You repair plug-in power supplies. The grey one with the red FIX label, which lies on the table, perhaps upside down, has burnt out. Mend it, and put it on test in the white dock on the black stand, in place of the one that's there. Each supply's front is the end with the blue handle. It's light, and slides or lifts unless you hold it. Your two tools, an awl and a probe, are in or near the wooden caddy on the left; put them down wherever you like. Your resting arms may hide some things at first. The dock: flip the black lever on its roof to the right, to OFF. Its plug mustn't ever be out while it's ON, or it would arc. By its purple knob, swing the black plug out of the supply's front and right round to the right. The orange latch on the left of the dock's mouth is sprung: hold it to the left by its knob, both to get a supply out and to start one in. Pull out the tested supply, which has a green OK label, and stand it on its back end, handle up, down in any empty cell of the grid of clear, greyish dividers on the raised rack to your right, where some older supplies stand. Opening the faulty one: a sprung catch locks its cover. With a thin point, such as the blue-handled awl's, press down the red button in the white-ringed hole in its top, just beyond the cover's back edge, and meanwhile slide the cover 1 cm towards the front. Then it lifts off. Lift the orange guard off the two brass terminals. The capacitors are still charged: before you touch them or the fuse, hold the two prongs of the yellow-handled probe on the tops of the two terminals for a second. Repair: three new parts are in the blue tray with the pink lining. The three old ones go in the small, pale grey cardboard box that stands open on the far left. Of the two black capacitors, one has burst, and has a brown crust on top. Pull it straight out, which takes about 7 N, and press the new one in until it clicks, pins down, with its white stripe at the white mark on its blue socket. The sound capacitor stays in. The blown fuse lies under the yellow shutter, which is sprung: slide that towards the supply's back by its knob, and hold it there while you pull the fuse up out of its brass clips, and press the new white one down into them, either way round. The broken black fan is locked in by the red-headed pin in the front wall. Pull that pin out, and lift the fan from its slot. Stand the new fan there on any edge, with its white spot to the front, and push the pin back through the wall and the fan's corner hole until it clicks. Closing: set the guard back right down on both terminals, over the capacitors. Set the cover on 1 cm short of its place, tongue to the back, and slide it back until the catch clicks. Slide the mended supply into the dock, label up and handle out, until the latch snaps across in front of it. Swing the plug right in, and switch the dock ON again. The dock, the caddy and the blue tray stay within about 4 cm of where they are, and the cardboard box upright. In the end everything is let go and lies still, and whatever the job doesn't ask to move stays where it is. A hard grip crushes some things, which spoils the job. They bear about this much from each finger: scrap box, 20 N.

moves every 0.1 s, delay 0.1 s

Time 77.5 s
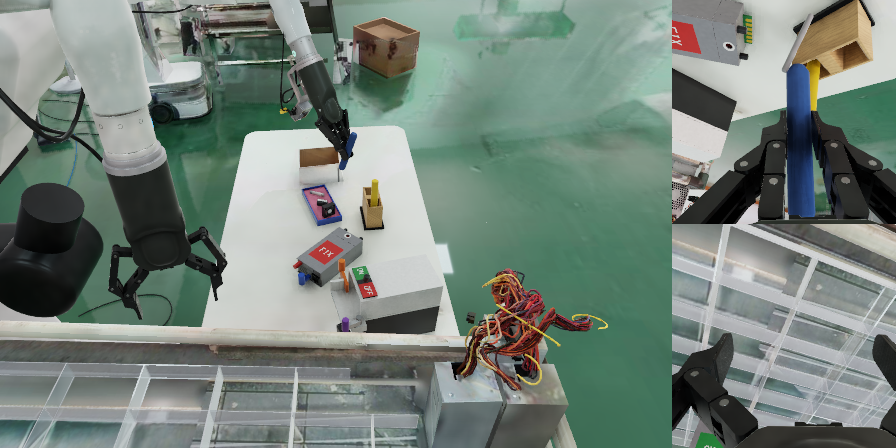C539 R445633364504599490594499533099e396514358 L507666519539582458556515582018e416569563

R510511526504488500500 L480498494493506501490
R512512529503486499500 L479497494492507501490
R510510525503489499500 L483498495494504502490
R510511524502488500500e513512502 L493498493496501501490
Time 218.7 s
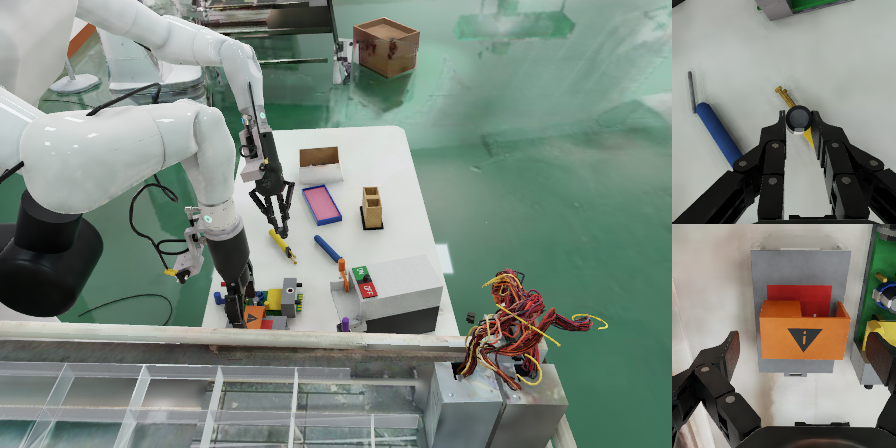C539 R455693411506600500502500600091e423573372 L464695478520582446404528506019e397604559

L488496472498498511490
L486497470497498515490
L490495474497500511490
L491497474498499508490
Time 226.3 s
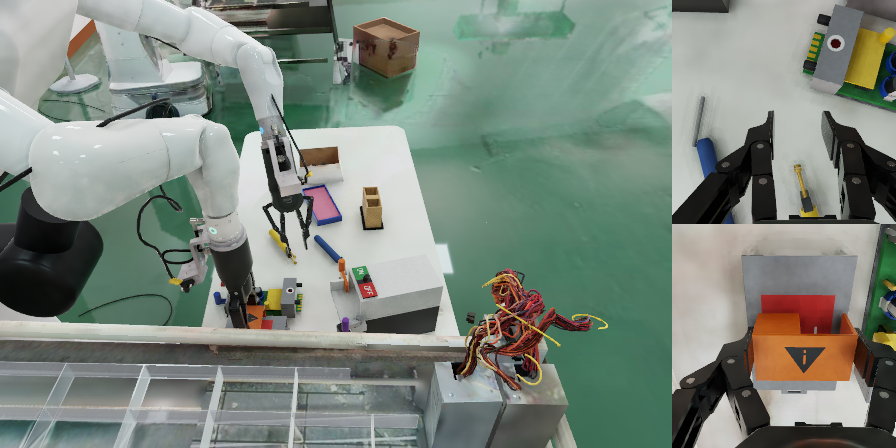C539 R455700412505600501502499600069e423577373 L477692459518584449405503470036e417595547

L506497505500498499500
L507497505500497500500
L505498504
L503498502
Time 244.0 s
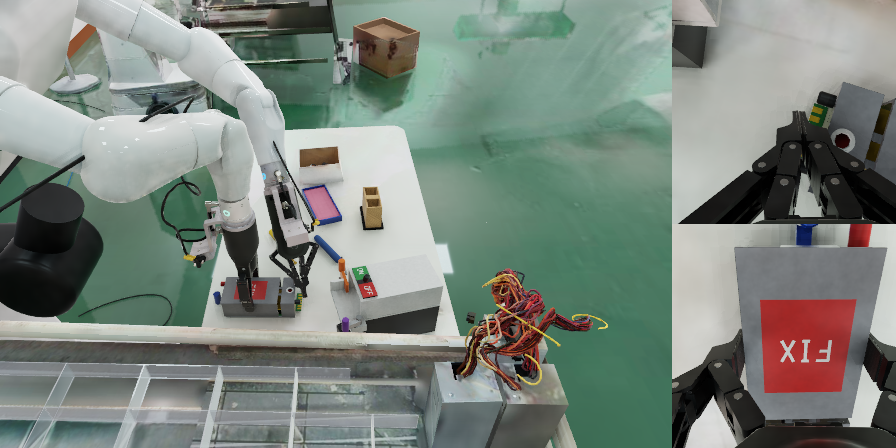C539 R452709439500600506500494600081e426585394 L481706436521584450406504467000e423600525

R510501501
R511501501500500499490
R512501500
R507500500
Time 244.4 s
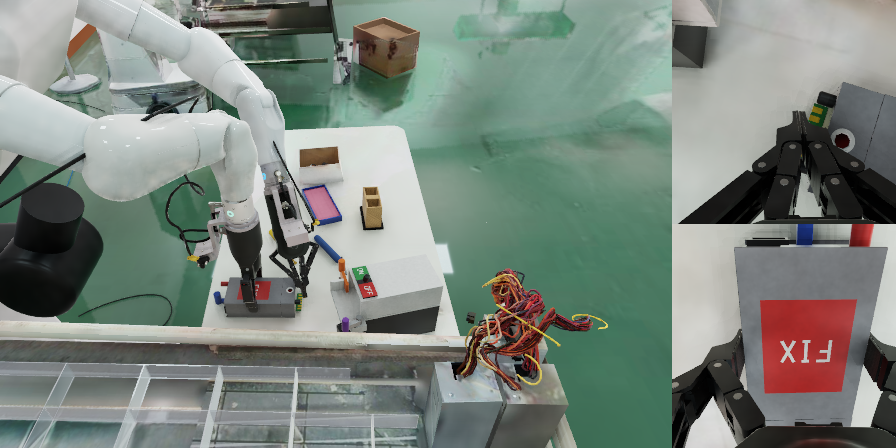C539 R453709439500600506500494600081e426586394 L481706436521584450406504467000e423600525

R507500500e497507500
R507500500e497507500
R507500500
R507500500
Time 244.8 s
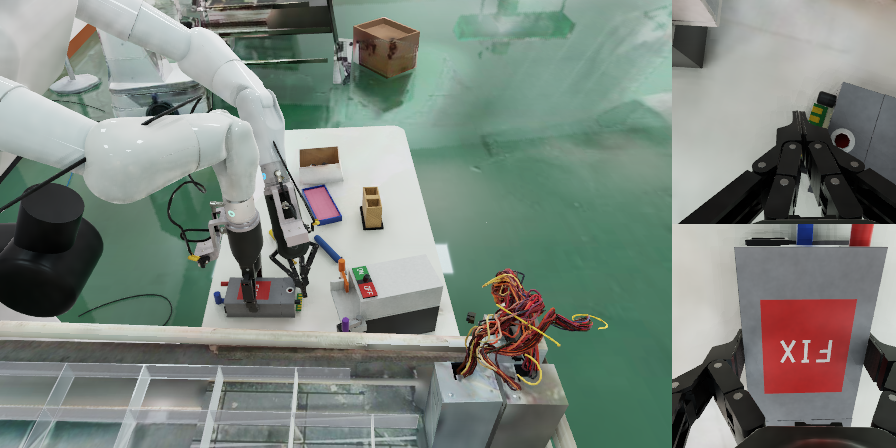C539 R453709439499600506500494600081e426587395 L481706436521584450406504467000e423600525

R507500500
R507500500
R507500500
R507500500
R507500500
R507500500
R507500500
R507500500
R507500500
R506500500 L502488503
R505500500 L505476505
R508497494501499498490 L516466505499497499532
R509493488501497499490 L524461501498494498532
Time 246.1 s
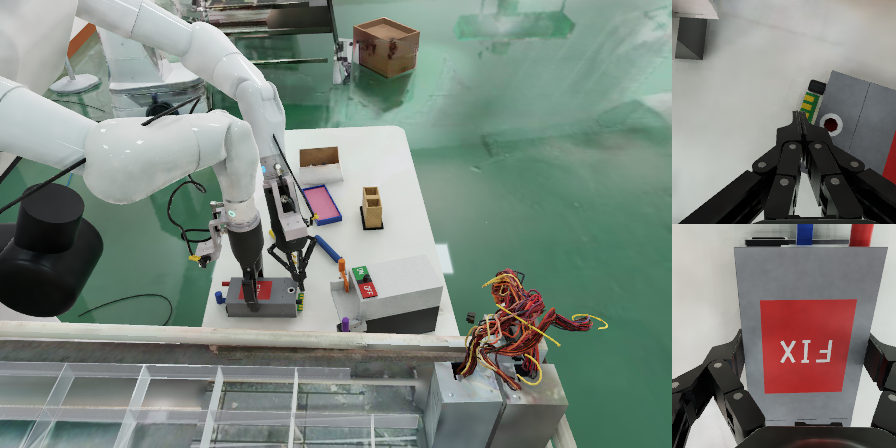C539 R454709439501600506500494600081e426587394 L480702439519585451406502467004e424597527

R510492485501497499490 L522465500498495498524
R514494481501495499490 L522466500498494498507
R518497474501492500490 L523465501497492499500
R521497469500493499490 L525463500497493498500
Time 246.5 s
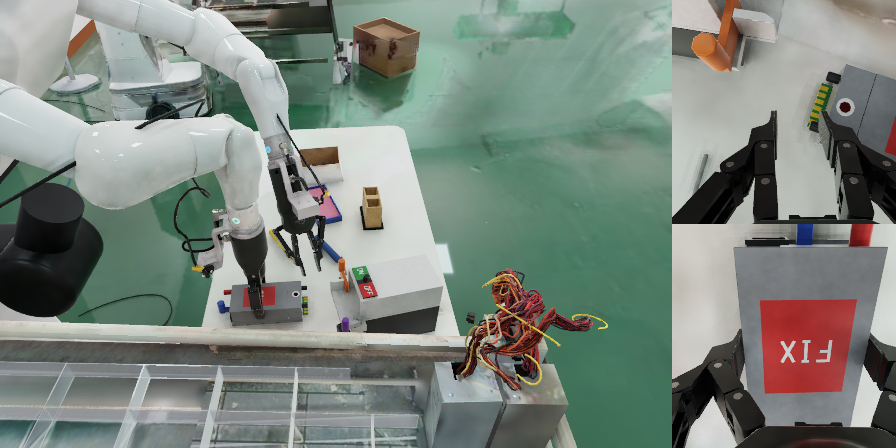C539 R458707431500600507490493599081e425585390 L486691441523585453409501458032e427591531

R520497472500494499490 L525463500497492498500
R519498474500493500490 L525461499497492498500
R518498476500494500490 L523464499497493498500e507479504
R512502487501497500490 L523479494497495498500e506487496
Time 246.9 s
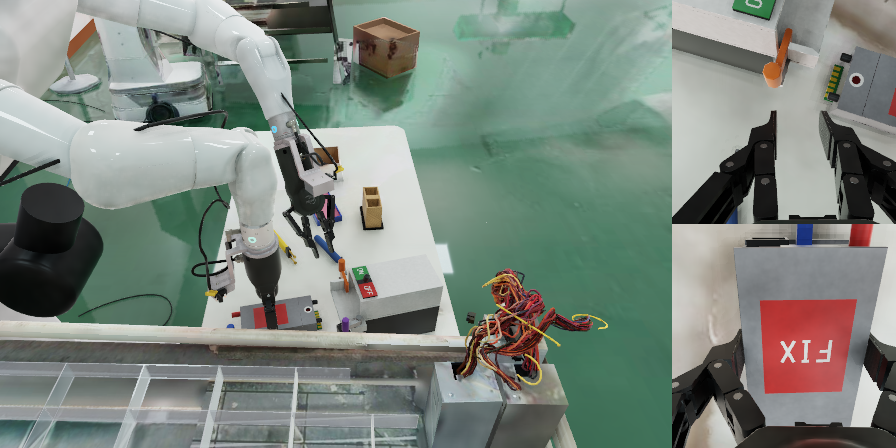C539 R465707419500600506479494598081e426584388 L493680443528584454414500448032e429586533

R507506495501498500490 L522494489497496498500
R504505501501499499518 L514497488498498499500
R502501503501500499518 L507494491
R501500501501500500514 L506492493
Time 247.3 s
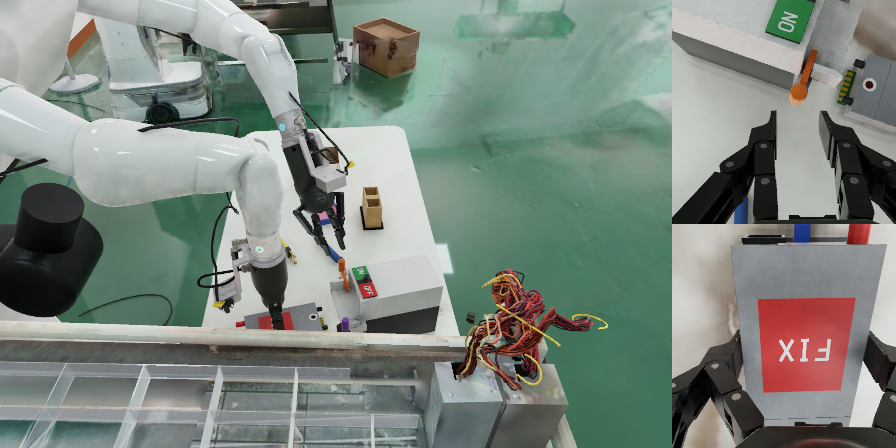C539 R468709415500600506475494597088e426584390 L499678442531584454418500443032e431583530

R501499499500501500505 L506492494
R501499502 L505491493
R501499502 L505491493
L504493494
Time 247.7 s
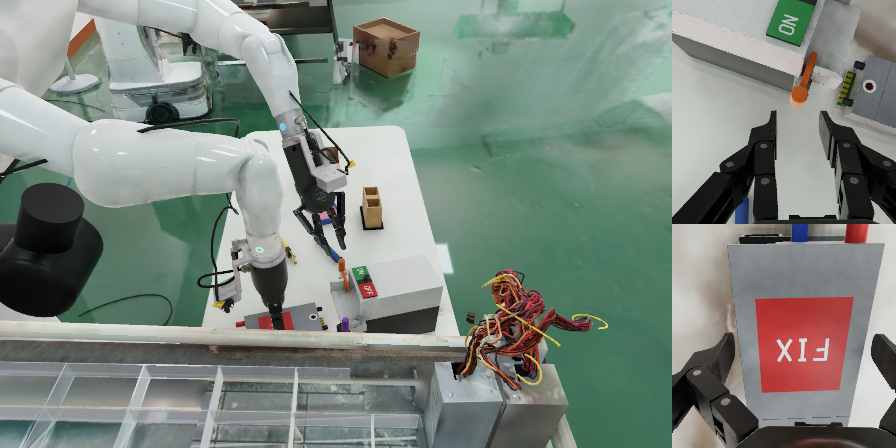C539 R468709415500600506475494597098e426584389 L500677442531583454417500443032e431583530

L503496497
L502498498
R500487500
R500475500
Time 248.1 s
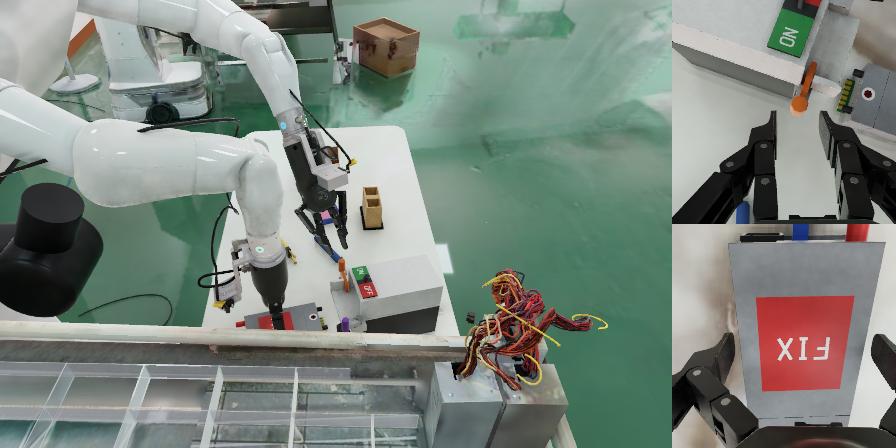C539 R469708415500600506476494597098e426584388 L500676441532583453417500444032e431583530

R487477495499499500460
R472484492499500500460
R477493489498499500460
R482498488498499500463
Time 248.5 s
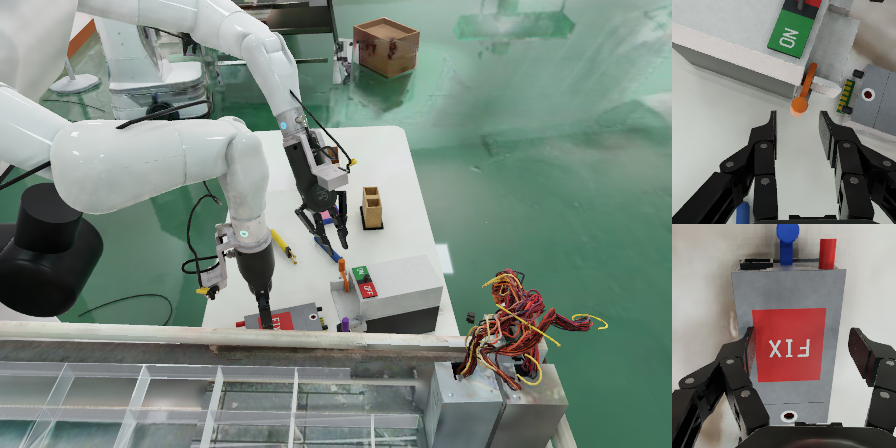C539 R462700415500600506476494597064e424580380 L501676441532583453417500444032e431583530

R478499493499500500475
R476501491498500500486
R480501491 Le501494503
R486501494 Le501494503
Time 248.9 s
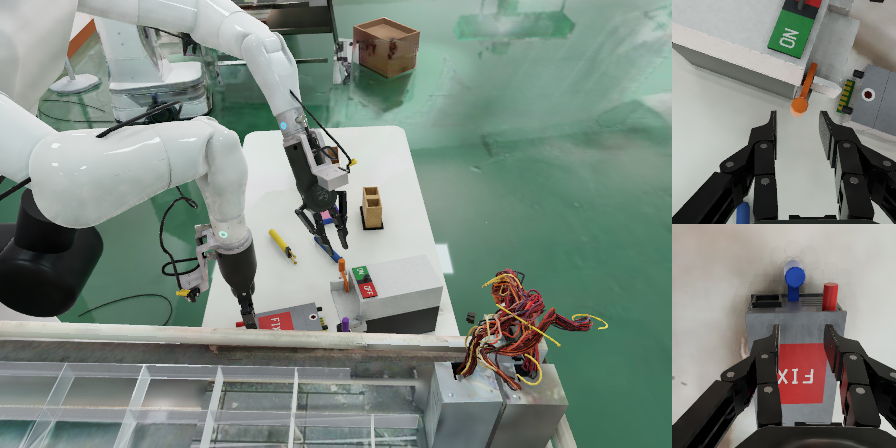C539 R455699412501600504476496597034e422580373 L501676441532582453417500444032e431583530

R489504495 L500500502
R490506496 L499501502
R491505497
R492505497
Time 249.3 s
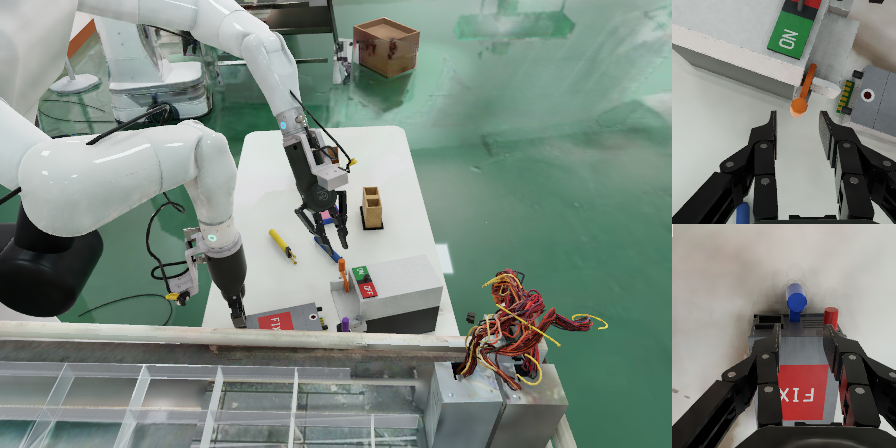C539 R451700410501600503476497597033e420580370 L501676441532582453417500444032e431581530

R492505498499500500500
R492505497e500499499
R493504498
R496502498
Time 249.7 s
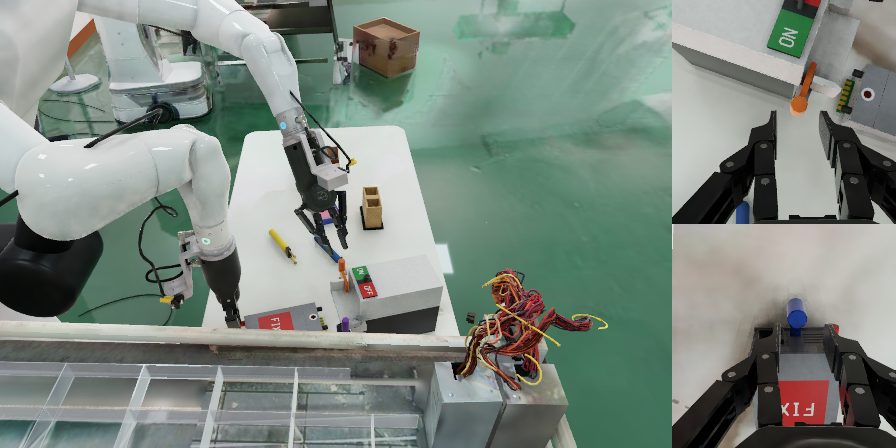C539 R448702410501600503476498597033e419581369 L500676441532582453417500444032e431581530

R498501499
hold
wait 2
R497508498499499500500 L502505497
R497514498498499501500 L504509494499500499500
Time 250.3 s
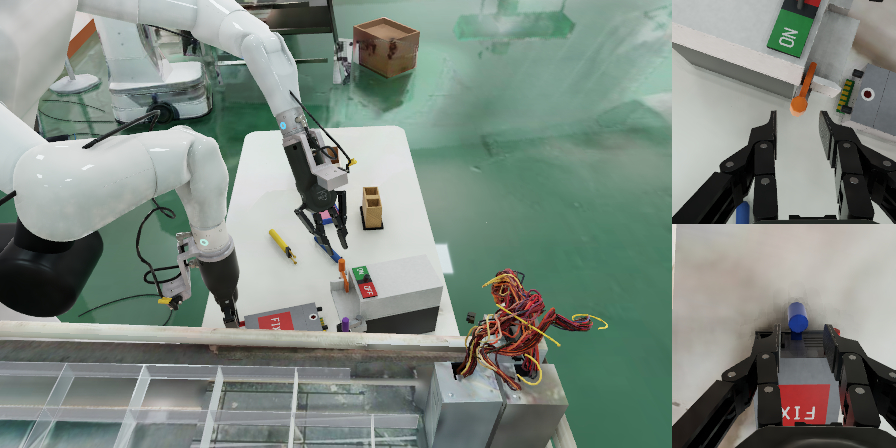C539 R447703409501600502475498597033e419581369 L501676441532582453418500443032e431581530

R496515499 L502511493
R499509501499499500500 L501508496
R499508499 L502506496
R500507501 L502507496
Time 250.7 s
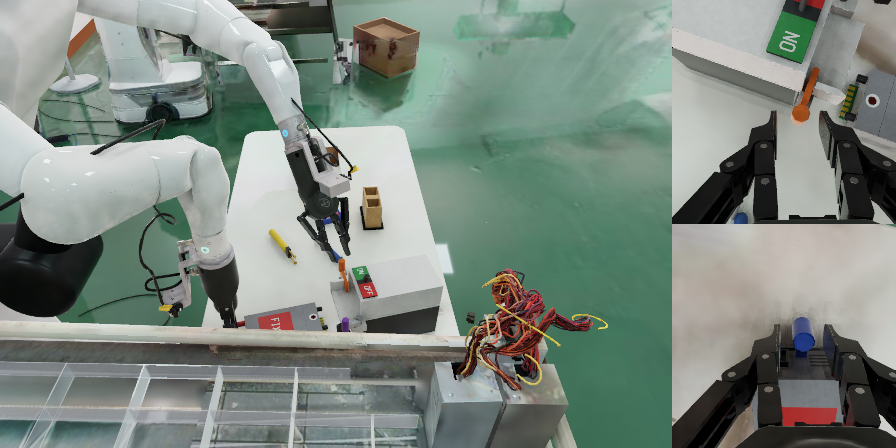C539 R446708408500600500474500597033e419584370 L502679439533582453418500443032e431584528

R499508501 L501507495
R500508501 L501506495
R499508501 L501506495
R499507502 L501505496499499500500
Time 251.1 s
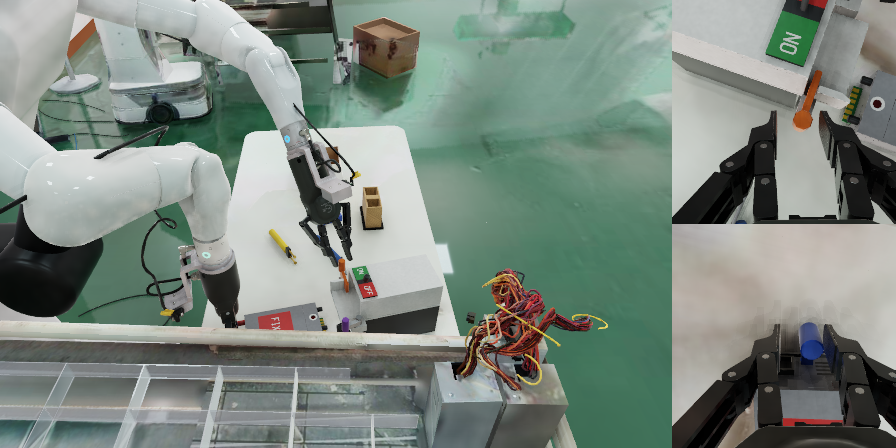C539 R446711408501600500474500597032e419585371 L503682438533582453417500444032e431585525

R499504502500499500468 L500503497499499500476
R499503502500500500468 L500501499500500499476
R498503499500500500479 L500500499500501500485
R498503497499500501485 L501501500500501500494
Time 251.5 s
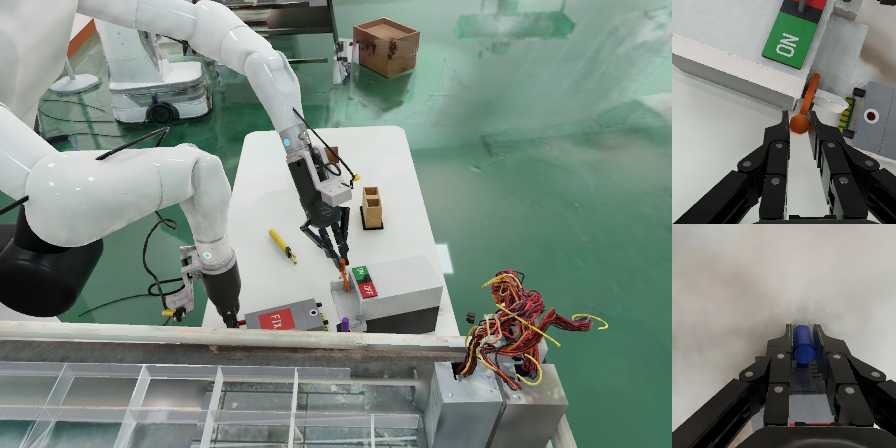C539 R447711410501600501474499597016e419586371 L503683437533581452418500443015e431586525

R498503497499500501485 L501501500500499500494
R498503497499500500485 L501500500500500499494
R498503497
R498503497
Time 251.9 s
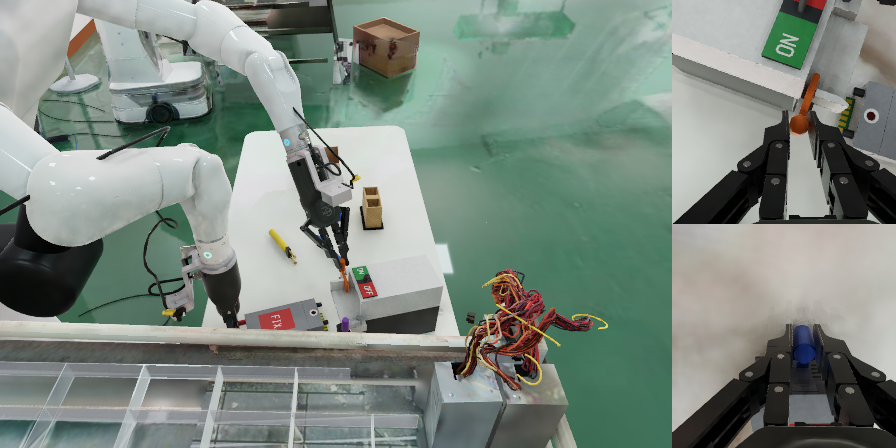C539 R447711409501600500474500597016e419586372 L503683437533581452418500443015e431586525

R498503497
R498503497
R498503497
R498503497
R498503497
R498503497
R498503497
R498503497
R498503497
R498503497
R498503497
R498489497500500501490
R498476497500500502490
R502465499500500502490
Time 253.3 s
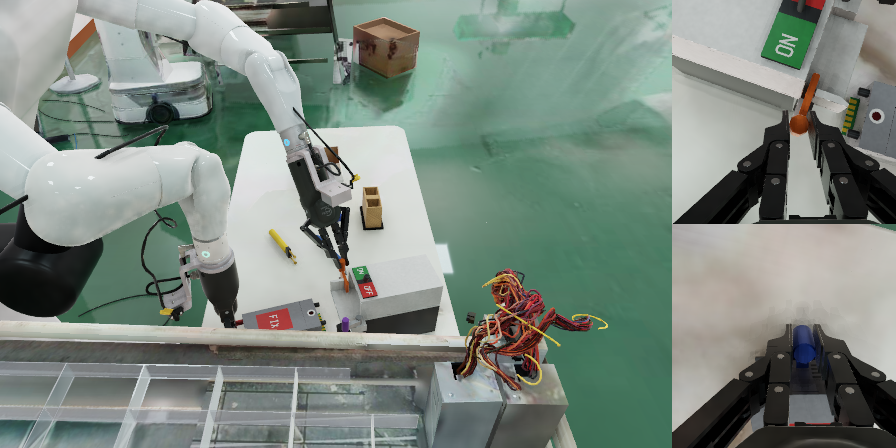C539 R445709408499600500474500597016e419584371 L503683437533581452418500443015e431586525

R505463503
R503474502
R503478501500500501490 L500500503
R502478500 L499500506
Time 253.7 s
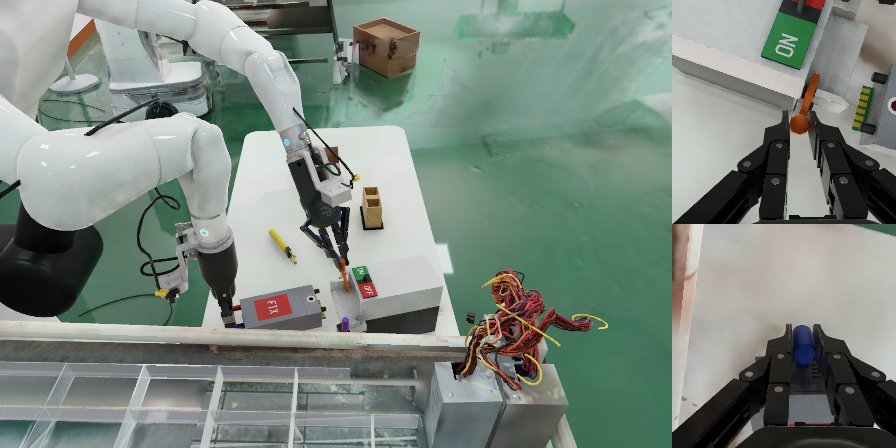C539 R445697408497600500474500596016e421577370 L503683437533581452418500443015e431586525

R505478502 L499501507
R503482502e504480500 L499501505
R503490501e504483500 L500500503e502495502
R507494499 L500500504e502494503
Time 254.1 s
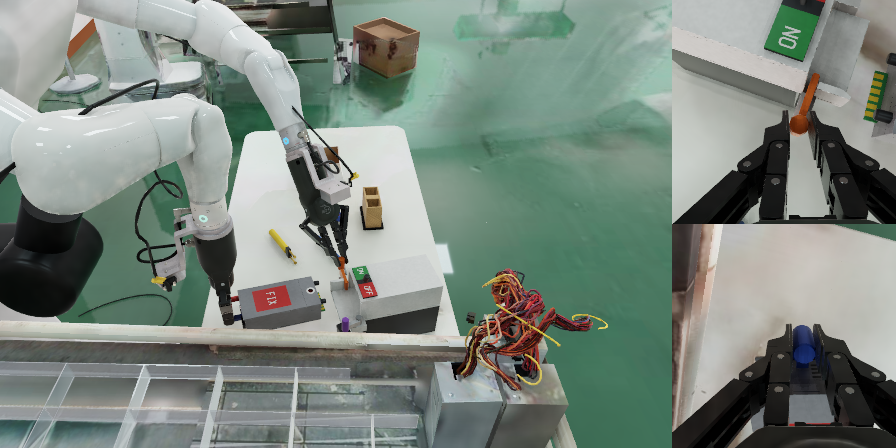C539 R446690408497600500474499596016e422571370 L502683438533581452418500443015e430586527

R507495497500500499490 L499501505
R509494497500500498490 L499501506
R508495497500500498490 L499501505
R508495497500500497490 L499500505
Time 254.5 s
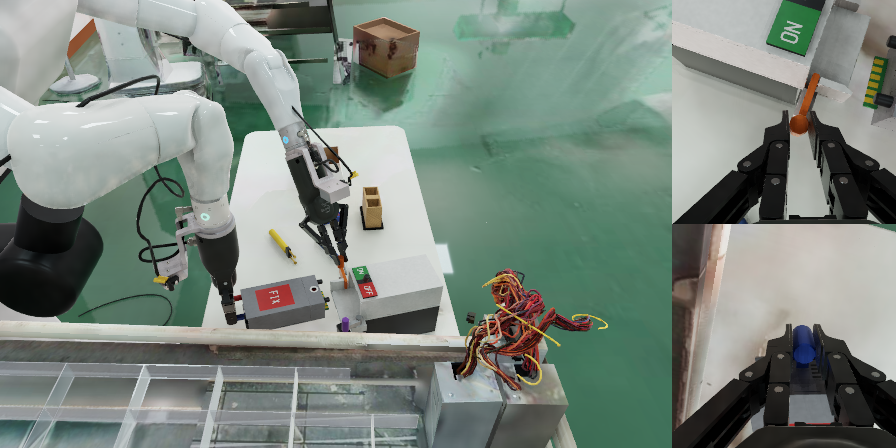C539 R448688407498600499474500596016e422569369 L502683439533581452417500444015e431585528

R508495497e499490495 L499500505
R508496498e499489496 L500501504
R506497499 L500501502
R503498501 L500501502
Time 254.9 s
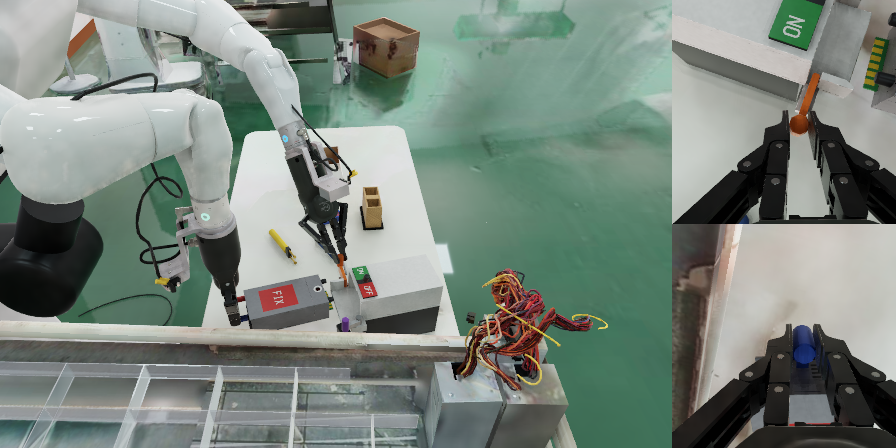C539 R450687405500600499474501596016e422566368 L502683440533581452417500444015e430585529

R502498502 L500501502
R503498501 L500501502
R502498501 L500500502
R502499501
hold
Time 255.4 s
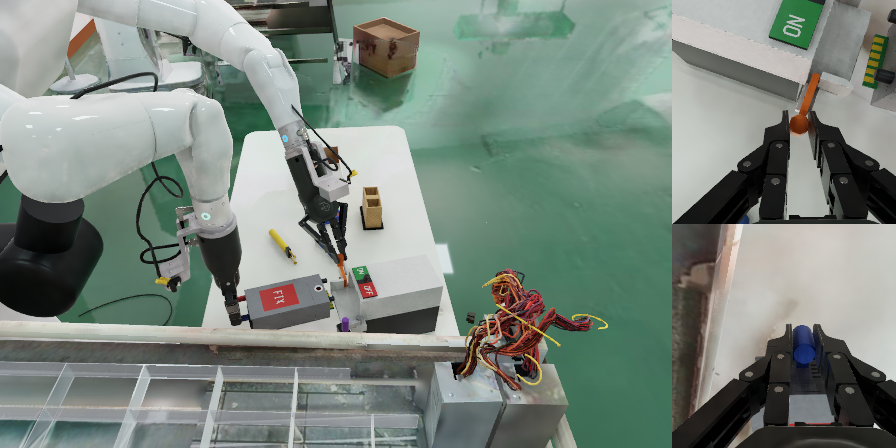C539 R450687405500600499474501596016e422566368 L502683440533581452417500444015e430585529

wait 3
R507500501501502499490
R514500500501503500490
R510500500
R507501503
R507502505
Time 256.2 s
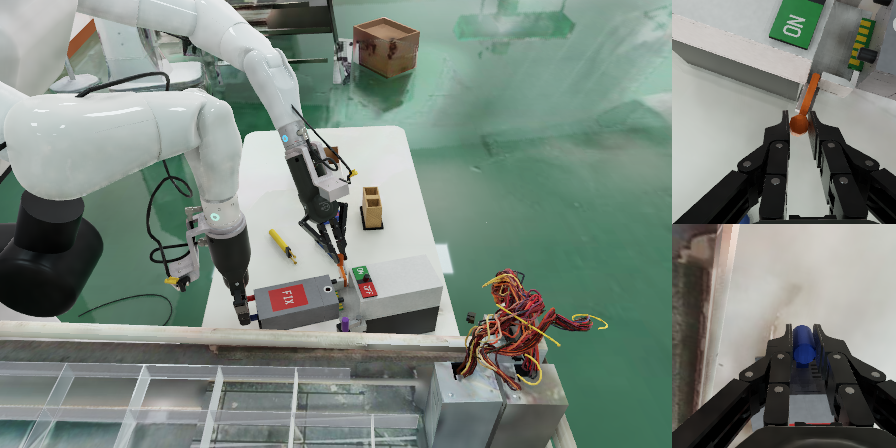C539 R455687405500600500476500597016e423566370 L502683441533581452417500444015e430585530

R508502505
R504502504
R504502502
R505503503
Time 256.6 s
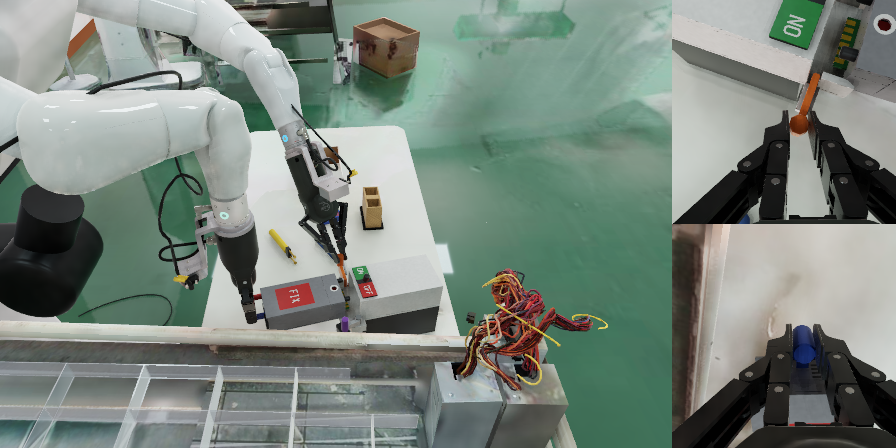C539 R458687407500600500476500597016e424567373 L502683441533581452417500444015e430585530

R505503504
R505503504
R503502503
R500501503
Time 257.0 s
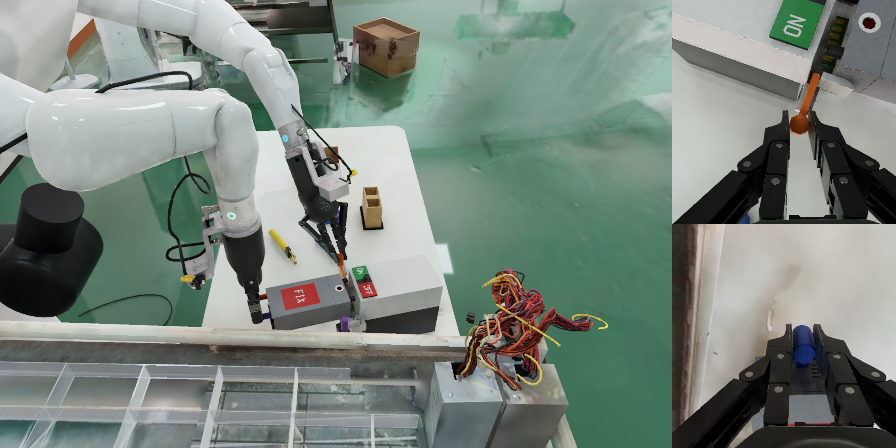C539 R461688407500600500476500597016e425567375 L502683441533581452417500444015e430585530

R499501502
R499501502
R499501502
R498501502
R499501502
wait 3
R505501503
R509501505500501500490
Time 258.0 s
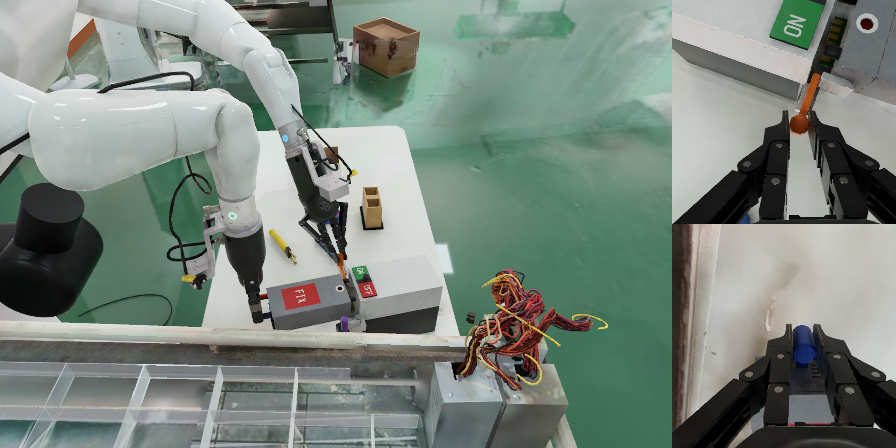C539 R461688408500600500476500597016e426567376 L502683441533581452417500444015e430585530

R507501504
R506501502
R507500501
R507500501
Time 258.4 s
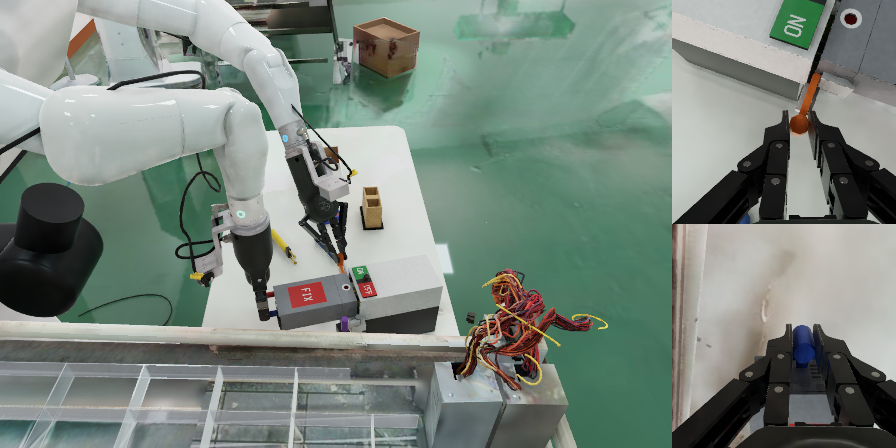C539 R464689410500600500477500597016e427568379 L502683441533581452417500443015e430585530

R507500501
R507500501
R506500500
R502500499
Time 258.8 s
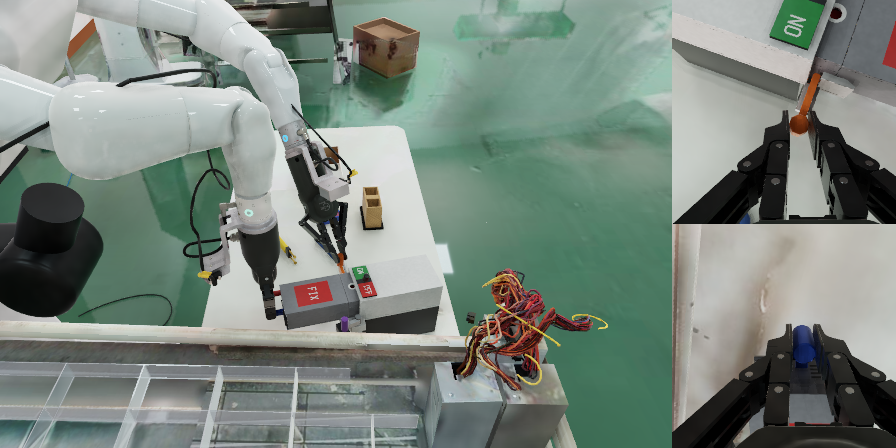C539 R467689410500600500477500597016e428568383 L502683441533581452418500443015e430585530

hold
hold
hold
R510498501
R520495503500501499490
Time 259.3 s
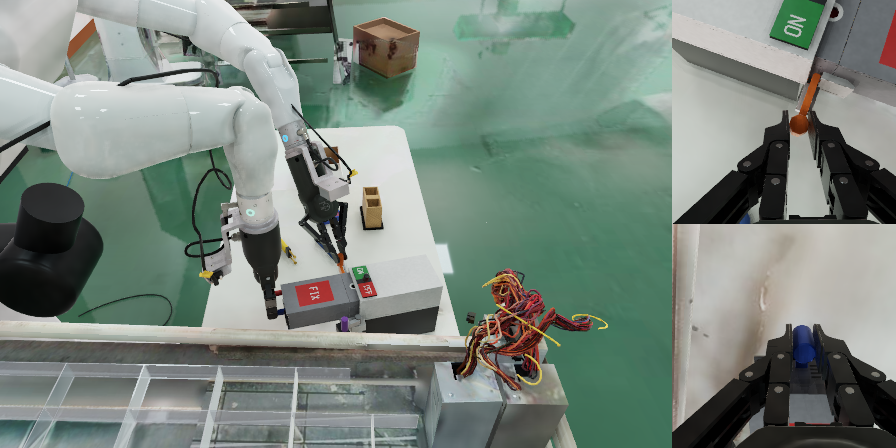C539 R468689411500600500477500597016e428568384 L502683441533581452418500443015e430585530

R525497506500502497490
R526498506501501496490
R527499506501500495490
R527500505501500494490
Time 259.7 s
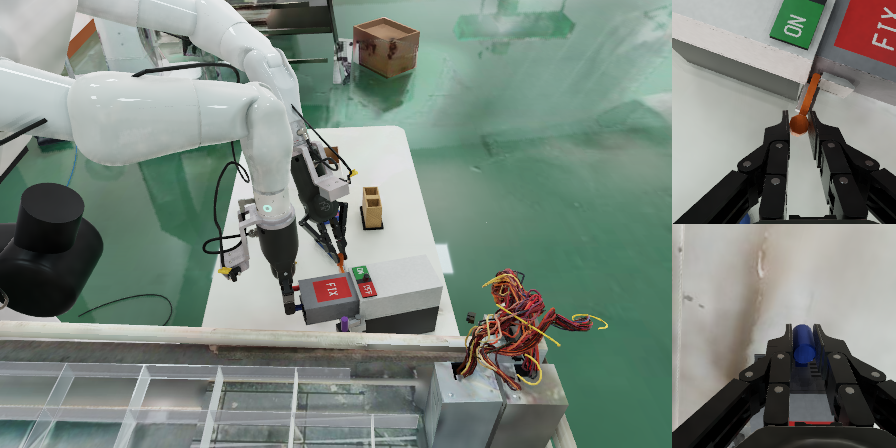C539 R477688413504600501478499597016e430568391 L502683441533581452418500443015e430585530

R527500506501500493490
R528500505502500493490
R528500505502500492490
R528499505502501492490
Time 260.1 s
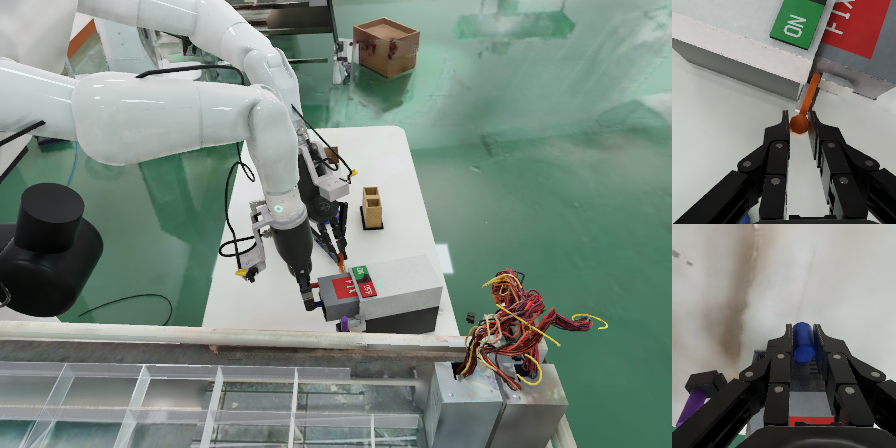C539 R488688416513599504478499597016e430569392 L502683441533581452418500443015e430585530

R527500504501500492490
R528500505502500492490
R522500503502500493490
R517500502501500495490
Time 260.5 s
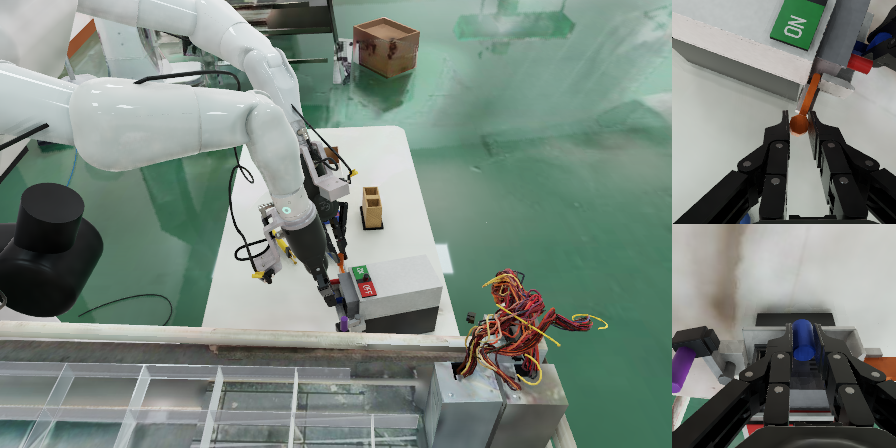C539 R498688419523597507478499597016e430570391 L502683441533581452418500443015e430585530

R512501501500500497490
R509501501 Le502495499
R508501500500500498490 Le502495499
R507501500e499504499
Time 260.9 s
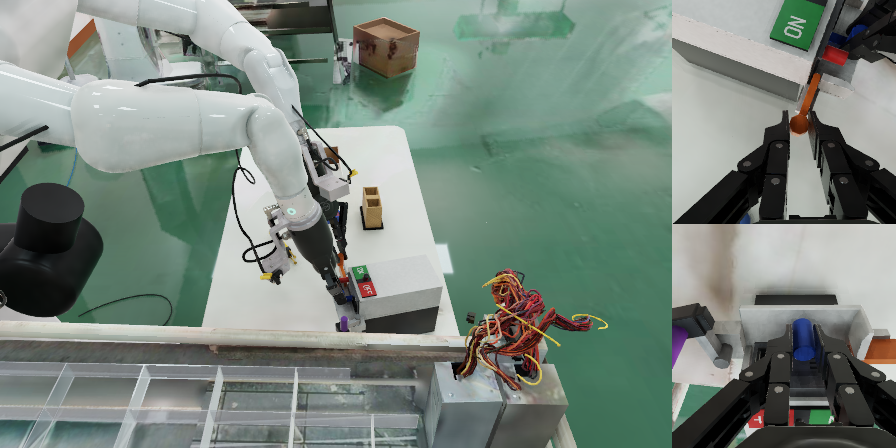C539 R503688420527596507478499597016e429571391 L502683441533581452418501443015e431584530

R505501500 L500501497
R503501500 L501501494
R503501499 L501500495500500500518
R503501499 L500500499500500501518
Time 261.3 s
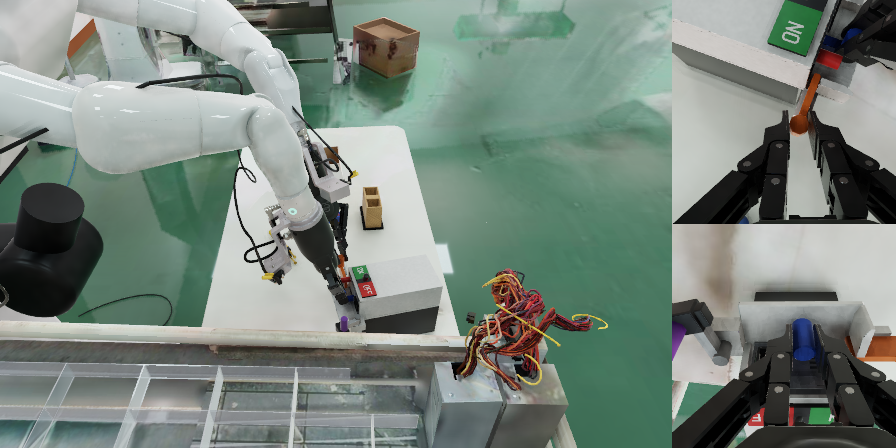C539 R503688420527596507478499597016e429572392 L502683440533581452418500443017e431584529

R503501500 L500500500500500500513
R503501500 L501498497
R503501499 L501499498
R503501499
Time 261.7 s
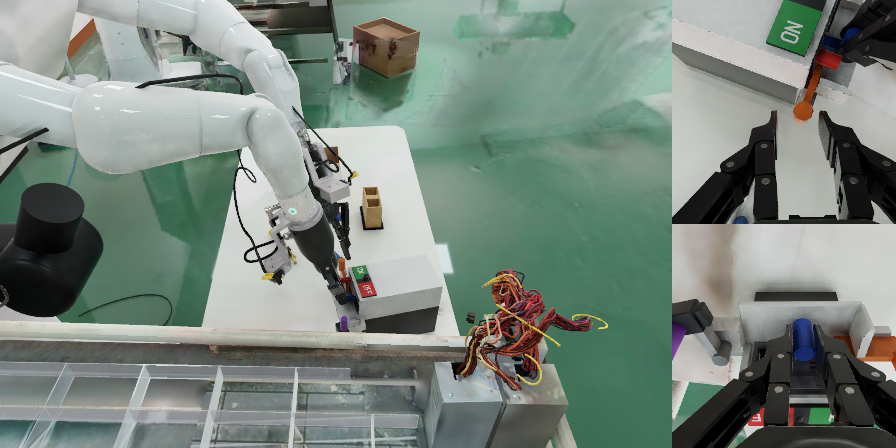C539 R503688420528596507478499597016e429572391 L502683440533581452418500443031e431584528

R503501500
R503501500 L499494502
R503501499 L497490504
R503501499 L497491506
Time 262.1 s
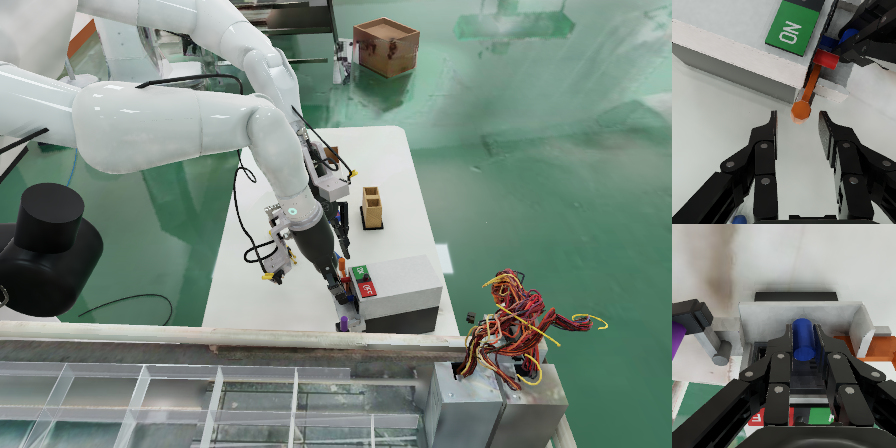C539 R503688420528596507478499597016e429572391 L502681440533581452418500443031e431583529

R503500500 L498496505
R503500500 L498497504
R503501499 L498495503
R503501499 L498494504
